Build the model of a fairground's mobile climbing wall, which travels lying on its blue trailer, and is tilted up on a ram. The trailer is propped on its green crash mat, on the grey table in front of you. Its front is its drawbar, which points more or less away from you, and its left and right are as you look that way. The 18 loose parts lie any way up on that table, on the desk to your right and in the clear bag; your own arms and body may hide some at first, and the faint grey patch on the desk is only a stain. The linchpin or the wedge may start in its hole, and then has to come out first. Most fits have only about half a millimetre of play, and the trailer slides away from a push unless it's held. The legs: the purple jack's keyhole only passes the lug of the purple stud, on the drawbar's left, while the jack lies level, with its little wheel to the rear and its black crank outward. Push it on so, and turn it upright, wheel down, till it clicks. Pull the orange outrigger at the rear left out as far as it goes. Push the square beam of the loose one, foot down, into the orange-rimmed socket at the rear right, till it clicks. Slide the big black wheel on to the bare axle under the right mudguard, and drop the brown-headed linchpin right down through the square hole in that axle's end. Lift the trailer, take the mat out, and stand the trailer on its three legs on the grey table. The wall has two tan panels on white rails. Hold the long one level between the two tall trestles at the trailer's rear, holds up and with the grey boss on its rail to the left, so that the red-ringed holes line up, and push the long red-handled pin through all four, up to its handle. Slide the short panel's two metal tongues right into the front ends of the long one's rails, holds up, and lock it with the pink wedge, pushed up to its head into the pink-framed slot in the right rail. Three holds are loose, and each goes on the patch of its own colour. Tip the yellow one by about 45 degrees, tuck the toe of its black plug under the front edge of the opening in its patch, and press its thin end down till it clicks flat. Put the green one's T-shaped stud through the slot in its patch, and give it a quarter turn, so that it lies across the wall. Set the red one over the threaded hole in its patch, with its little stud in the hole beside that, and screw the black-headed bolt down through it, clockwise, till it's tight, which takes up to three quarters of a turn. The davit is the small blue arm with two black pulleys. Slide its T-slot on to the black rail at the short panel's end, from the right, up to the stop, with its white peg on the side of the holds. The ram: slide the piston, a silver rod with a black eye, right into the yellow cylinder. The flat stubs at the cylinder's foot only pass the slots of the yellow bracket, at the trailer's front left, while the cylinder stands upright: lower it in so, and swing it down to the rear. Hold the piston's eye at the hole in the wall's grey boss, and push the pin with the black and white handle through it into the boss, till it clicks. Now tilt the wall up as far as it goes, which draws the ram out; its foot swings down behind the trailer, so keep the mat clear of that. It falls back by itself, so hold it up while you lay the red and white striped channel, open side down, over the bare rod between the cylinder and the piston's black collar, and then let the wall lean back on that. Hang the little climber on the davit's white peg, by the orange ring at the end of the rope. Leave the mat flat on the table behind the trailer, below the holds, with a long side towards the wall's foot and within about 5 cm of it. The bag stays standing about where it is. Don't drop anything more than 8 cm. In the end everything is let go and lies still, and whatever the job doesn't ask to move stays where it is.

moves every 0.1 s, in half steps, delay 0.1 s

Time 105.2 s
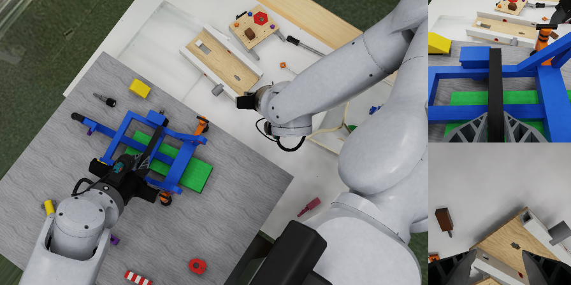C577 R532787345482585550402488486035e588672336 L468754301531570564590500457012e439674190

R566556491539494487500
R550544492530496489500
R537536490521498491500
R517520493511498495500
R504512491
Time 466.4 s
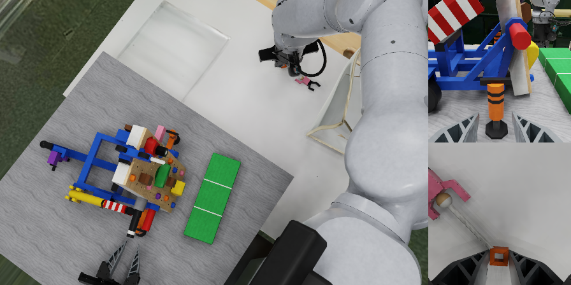C577 R548806372501600500402501482013e568671342 L462763258530527592595500469026e451678158

hold
R498486499
R497474498
R494456495
R492444494
R492450497
R494460498
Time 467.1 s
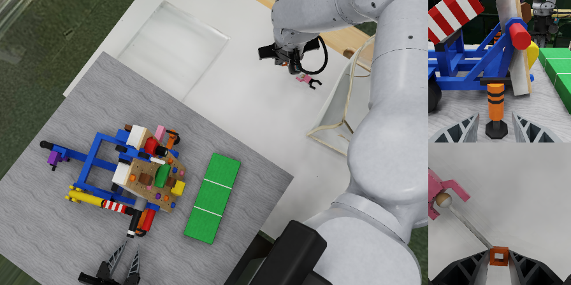C577 R547796370501600500402501482013e573665343 L462763258530527592595500469026e451678158

R496478499
R496492502
hold
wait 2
R493484485502502511490 L514482495500498497500
R486468472505506521490 L525464489499494494500
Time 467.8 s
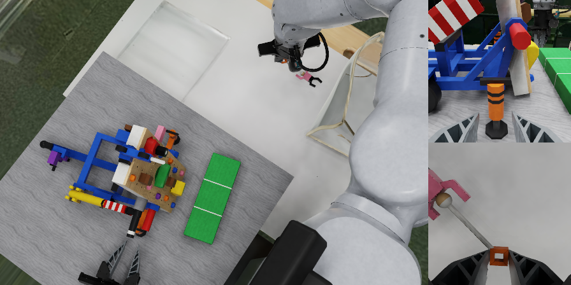C577 R546793369499600501402499482013e578661342 L463762257529527592595500470026e451677157

R481446452507510535490 L544436480501490488500
R473430438512512545490 L557420472499488484500
R475418425512514551490 L568416488497490483500
R473412418510516554490 L573416508498492486500
R477412416510516554490 L575428550497498490494
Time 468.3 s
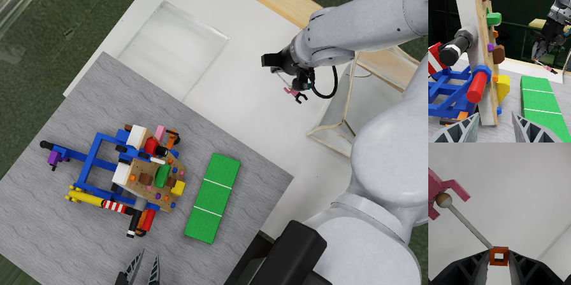C577 R537777356463592513407464488013e598652335 L475746254524526594597489478026e455668147

R479414416510516554490 L576444580494504491494
R479416413510514554490 L577454602498510496494
R479418413511514553490 L576464610499512502500e483568554
R477418412510514551490 L581468610498518506500e485576568
R473420411510514551490 L582468609500520507500
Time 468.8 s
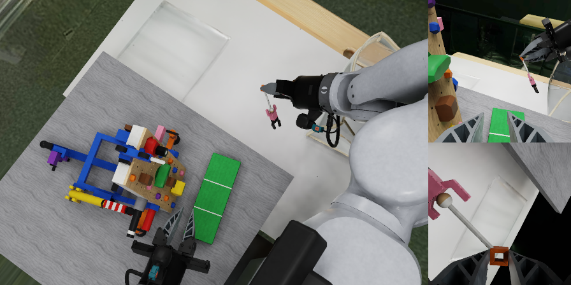C577 R528751334423555532440421491013e609647326 L496736277531533589595486472018e452675156

R468420411510512554490 L576464600503524512500
R461420407510508554490 L569462589504526515500
R458420411512506551490e377600571 L551470569504522515500
R457418395514504552490e461612506 L540476551505516511500
R474436390507506545490e520610462 L520488527501508506500e502516528
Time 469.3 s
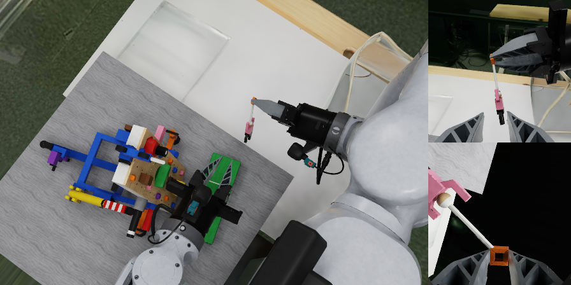C577 R521734323412520543471405486013e598655335 L510730295543536583589496455018e448686174

R486438403507512545490e554606435 L507492510e504510508
R500450426504516535490e557588435 L502496504
R510462448503518527490e555568441
R521476468503518517490e549546449
R523488482501514508490e540528462
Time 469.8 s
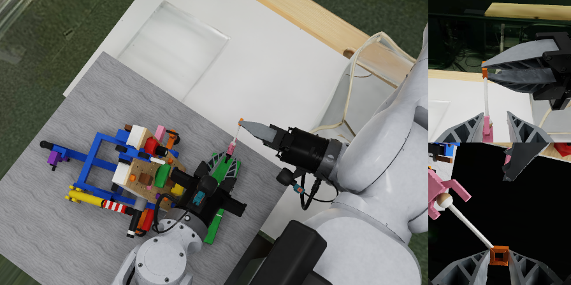C577 R515725311410500544492402483013e598667332 L512729297544537582588497453018e448688177

R520502490499508502490e522512479
R512506494
R502504497
hold
hold
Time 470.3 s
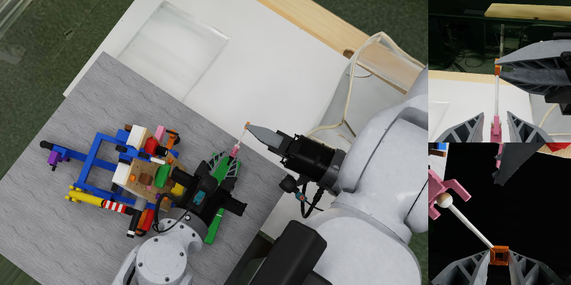C577 R518725310412499547492402483013e602670328 L512729298544537582588497453018e448688178

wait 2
L505502511502500501500
L510504520
L518506530503500502500
L520508537
L518510530
L510508520
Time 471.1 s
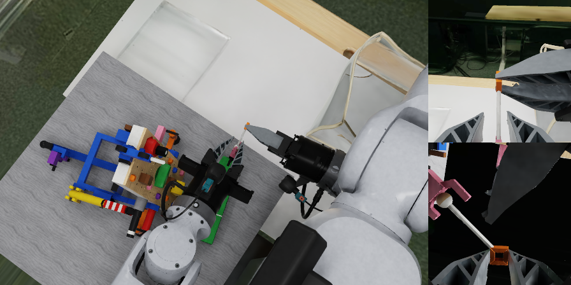C577 R518725309412499547492402483013e602670328 L516730305544536582588499453018e449691184

L506506509
L504504505
L500504503
hold
L500502500499500502482
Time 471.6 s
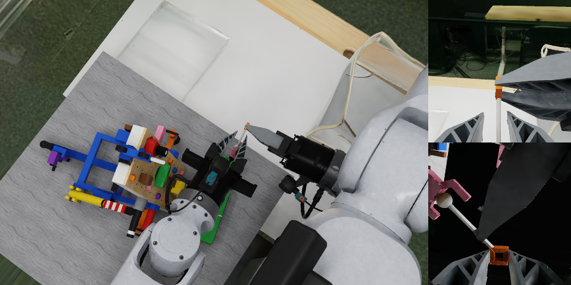C577 R518725309412499547492402483013e602670328 L516730306544536582588499453018e450693186

L501502498500500500482
L500500500502500501494
hold
hold
hold
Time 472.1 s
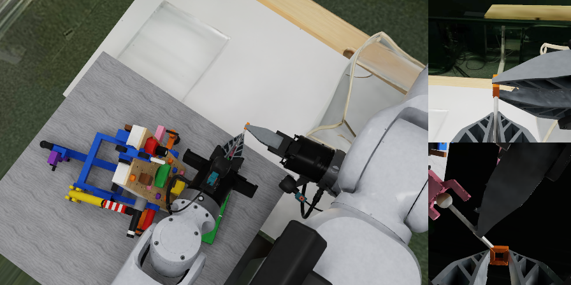C577 R518725309412499547492402483012e602670328 L517731306544536582588500453003e450693186

hold
hold
hold
hold
R500500500500500500514
R500500500500500500509
R500500500500500500506
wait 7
R508500496
R517500490
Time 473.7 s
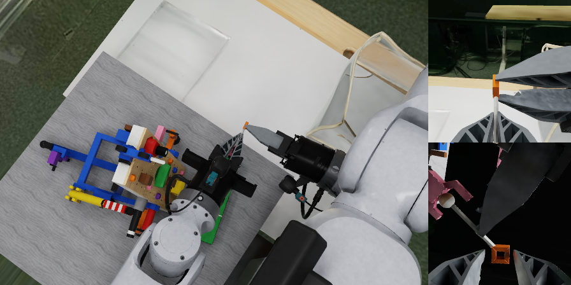C577 R518725309412499547492402483022e603670327 L516731306543536583588500453003e450693186

R531502485
R538502481
R536506481 L496480482504506498498
R528508486 L491460464510510497498
R515504493 L478432445520514497498
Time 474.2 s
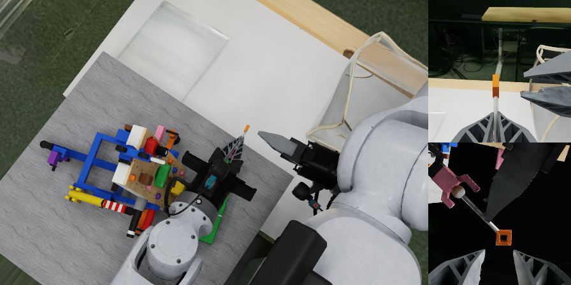C577 R524725306412499547492402483021e608669324 L516728304546534582587500451003e449691183

R507502497 L474414430527520497498
R488486496504494501500 L457420422537512490498
R475474494510488503500e503484502 L447430422546502481498
R459458492518482503500e506474505 L418450433538486468498e533480413
R454452492520480502500 L392454451532476456498e534490436
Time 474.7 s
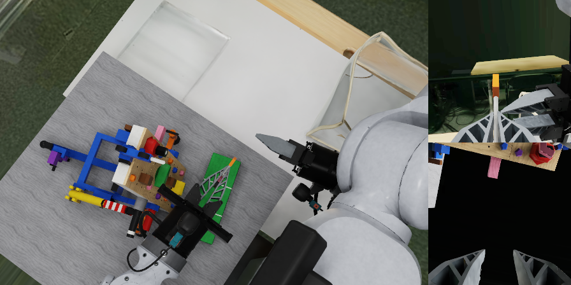C577 R521721304409495542495403477021e609667323 L508708286556500583583507444003e449680164

R462456495518484503500 L403472487519470460498
R472468497513488502500 L429488516506470467498
R488486496506494499500 L456488523503476472498
R496496499 L470490521502482480498
L486494512503490490498
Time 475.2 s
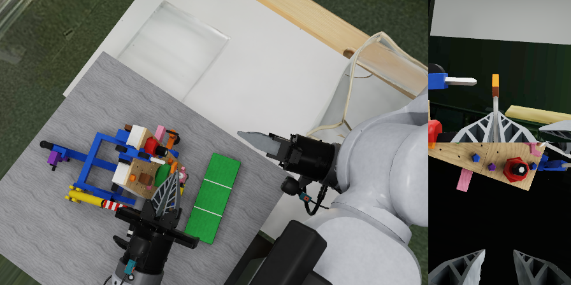C577 R514713303405490531499406466021e609662324 L488702285531476592592485465003e453681157

L496494505
L499496502
L499496502
L499496502
L499496502
L499496502
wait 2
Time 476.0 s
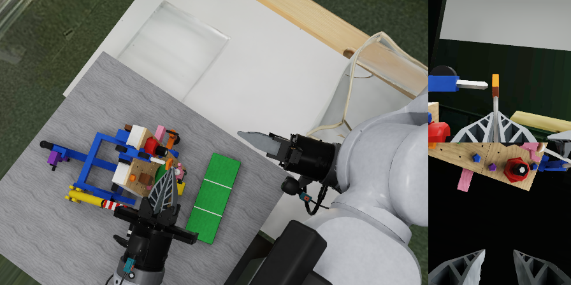C577 R514713303405490531499406466021e609662324 L487701286528474592593483467003e454682157

hold
hold
L497500500500498503498
L496502499498496506498
hold
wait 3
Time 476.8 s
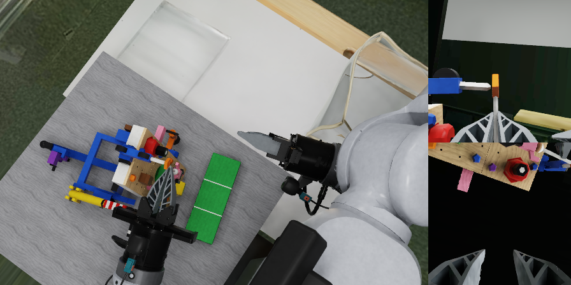C577 R514713303405490531499406466021e609662324 L486701286526475593594485469003e454682157

L497500500
L493500503
L492502501
L490502503
L490502503
L492500504
L496500502
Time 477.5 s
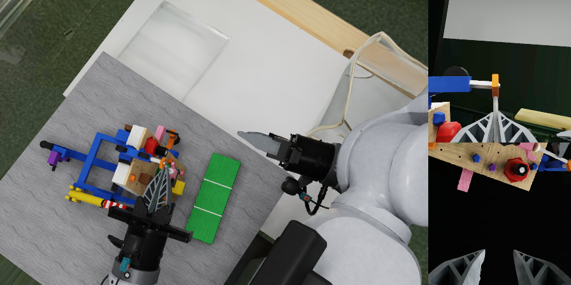C577 R514713303405490531499406466021e609662324 L484702286526475593594485469003e454682157

hold
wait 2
L496500502
L492500504
L489500505
L489500505
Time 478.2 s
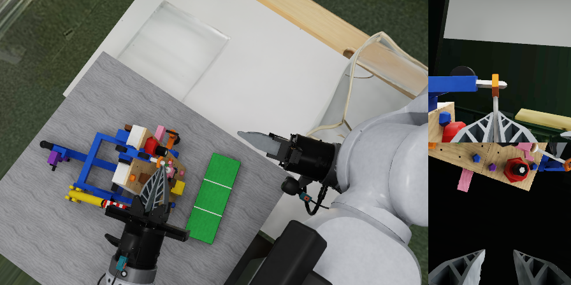C577 R514713303405490531499406466021e609662324 L483702287526475593594485469003e453682158

L489502505
L489502505
L493500503
hold
hold
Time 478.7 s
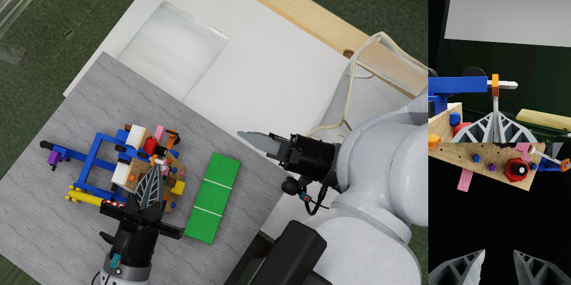C577 R514713303405490531499406466021e609662324 L481702288527475593594485469003e453682158

hold
L497500500503500507498
L494500501503500512498
L492500504505498514498
L492500504504498515498
L496500502503500510498
